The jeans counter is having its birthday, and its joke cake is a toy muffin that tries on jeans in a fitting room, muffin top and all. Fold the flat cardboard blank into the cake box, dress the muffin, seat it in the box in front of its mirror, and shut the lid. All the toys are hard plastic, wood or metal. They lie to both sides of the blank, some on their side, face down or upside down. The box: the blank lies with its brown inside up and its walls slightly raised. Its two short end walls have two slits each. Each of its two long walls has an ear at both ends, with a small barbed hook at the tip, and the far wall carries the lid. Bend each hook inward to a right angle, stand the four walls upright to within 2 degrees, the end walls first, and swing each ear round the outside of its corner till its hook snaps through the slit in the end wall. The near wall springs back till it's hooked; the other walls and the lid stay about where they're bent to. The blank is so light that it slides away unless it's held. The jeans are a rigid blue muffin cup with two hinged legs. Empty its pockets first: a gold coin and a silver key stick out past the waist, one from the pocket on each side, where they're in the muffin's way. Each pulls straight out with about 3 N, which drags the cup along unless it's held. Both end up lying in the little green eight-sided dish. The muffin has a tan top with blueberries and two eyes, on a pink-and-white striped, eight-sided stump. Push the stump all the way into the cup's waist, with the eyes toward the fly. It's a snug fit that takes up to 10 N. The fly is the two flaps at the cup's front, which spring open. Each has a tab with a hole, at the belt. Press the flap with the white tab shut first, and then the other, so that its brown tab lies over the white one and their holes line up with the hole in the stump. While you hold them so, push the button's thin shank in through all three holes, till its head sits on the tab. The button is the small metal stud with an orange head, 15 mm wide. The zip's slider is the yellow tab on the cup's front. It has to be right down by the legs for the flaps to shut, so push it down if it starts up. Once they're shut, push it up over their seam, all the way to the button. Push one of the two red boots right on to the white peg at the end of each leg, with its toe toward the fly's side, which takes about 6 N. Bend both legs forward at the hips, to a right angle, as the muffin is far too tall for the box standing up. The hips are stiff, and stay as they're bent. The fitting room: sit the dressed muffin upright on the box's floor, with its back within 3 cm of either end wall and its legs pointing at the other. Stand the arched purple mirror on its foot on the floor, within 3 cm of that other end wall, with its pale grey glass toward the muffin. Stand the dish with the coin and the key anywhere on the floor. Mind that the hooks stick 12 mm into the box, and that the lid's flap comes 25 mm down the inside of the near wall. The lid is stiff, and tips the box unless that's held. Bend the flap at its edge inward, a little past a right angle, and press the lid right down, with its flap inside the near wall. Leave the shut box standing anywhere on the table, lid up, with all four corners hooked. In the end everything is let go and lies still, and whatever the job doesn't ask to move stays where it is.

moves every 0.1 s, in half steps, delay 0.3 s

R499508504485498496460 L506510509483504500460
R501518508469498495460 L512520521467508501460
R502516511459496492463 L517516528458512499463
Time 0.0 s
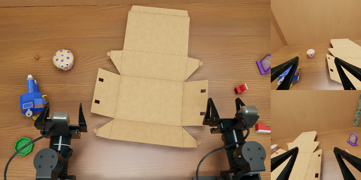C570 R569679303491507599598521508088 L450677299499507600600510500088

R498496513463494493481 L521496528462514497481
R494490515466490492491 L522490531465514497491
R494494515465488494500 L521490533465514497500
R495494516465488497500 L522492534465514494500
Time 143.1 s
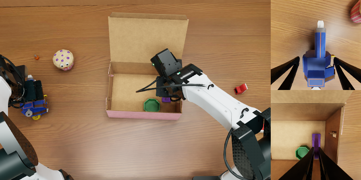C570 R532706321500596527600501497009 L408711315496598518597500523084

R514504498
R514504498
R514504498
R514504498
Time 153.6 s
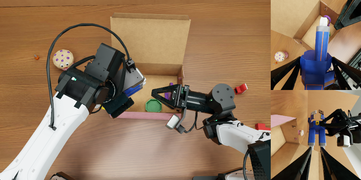C570 R515673306402500521496401483020 L490671305523593527558509419074

hold
R499498502500500500540
R499498502500500500540
R500500500500500500540
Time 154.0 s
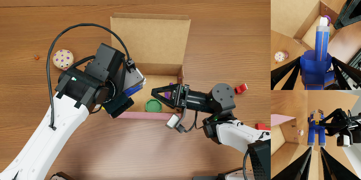C570 R515673307402500521496401483020 L490671305523593527558509419074

R500502500500500500529
R500502500500500500517
hold
hold
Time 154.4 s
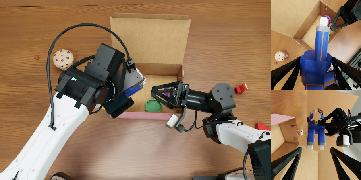C570 R515672307402500521496402483078 L490671305523593527558509419074

hold
hold
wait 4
R475500504497502500500
R455500507
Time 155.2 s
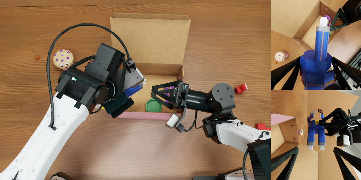C570 R515672307402500521496402483088 L490671305523593527558509419074

R453498510
R457494518499508502500
R461494519499510502500
R464496518499508502500
R475496516500508503500
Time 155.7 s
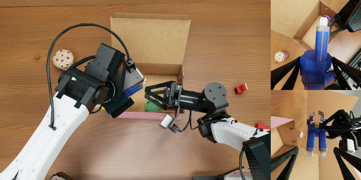C570 R509673307402500519497401484088 L490671305523593527558509419074

R478496516502508501500
R479494512500506500500
R479494512
R479496512
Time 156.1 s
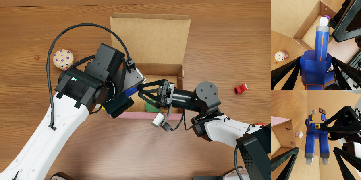C570 R504673308402500521497401485088 L490671305523593527558509419074

R477500510
R480500510
R486498509
R491498508
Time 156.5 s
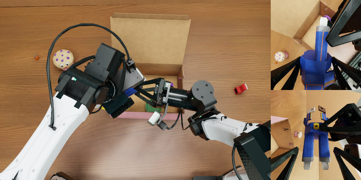C570 R502672309402499521497401484088 L490671305523593527558509419074

R494498505
R494500505
R494500505
R495498504
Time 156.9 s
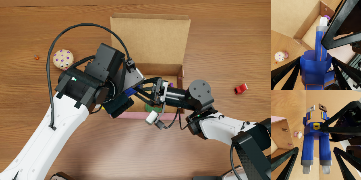C570 R500672309402500522497401484088 L490671305523593527558509419074

hold
hold
hold
R500498500502500501460
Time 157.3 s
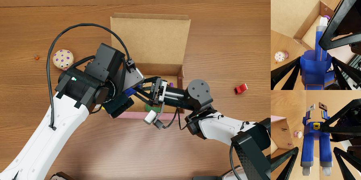C570 R500672310403500523497401485088 L490671305523593527558509419074

R500498500502500501460
R498500499502500501460
R501500498500500500460
R501500498500500500460
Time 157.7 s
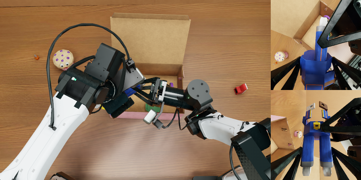C570 R499672310403500523496401485066 L490671305523593527558509419074

R501500498500500500460
hold
hold
hold
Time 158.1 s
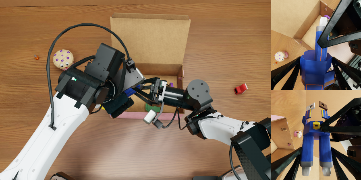C570 R499672310403500523497401485065 L490671305523594527558509419074

hold
L500500500500500500515
L500500500500500500515
L500500500500500500512
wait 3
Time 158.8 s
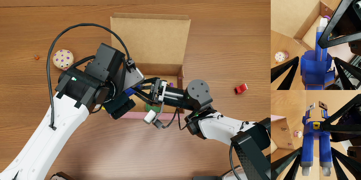C570 R499672310403500523496401485065 L490671305523593527558509419087

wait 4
R527502500487506498490 L493474490
R554504501472510494490 L484446481
R576496499462516494490 L495434486498494493500
R585478503464518498490 L505434496498488486500
R581478498465518504490 L519462504488476479500
R576484495464516505490 L530484510480468473500
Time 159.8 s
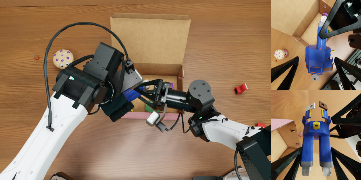C570 R504677310404509527491400498065 L489668303522595524558508419087

R573490492460516507490 L539502511471462469500
R572490491460516507490 L542506511467460468500
R570486490462516511490 L544500511468458466500
R567484490462516514490 L546498512468458466500
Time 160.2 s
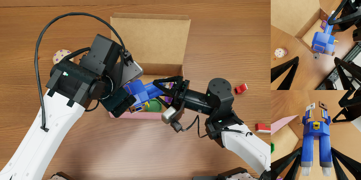C570 R519677311410518539490403522065 L491662303526594524566501425087

R564482491464518515490 L546498512465458467500
R562482491464518518490 L546496515465458467500
R559474494467518521490 L548498516464458468500
R560470497469518522490 L548496516464460468500
